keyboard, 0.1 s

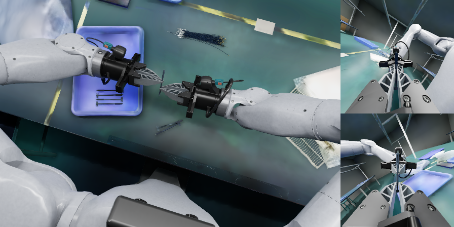R -18 649 168, -97 6 25, 24 50 83, 4. L -29 632 182, 96 -1 -29, -26 -50 -83, 3. Camera 855, 0 99 15, 100 0 0

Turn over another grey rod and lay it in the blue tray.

R> z13 L> x3
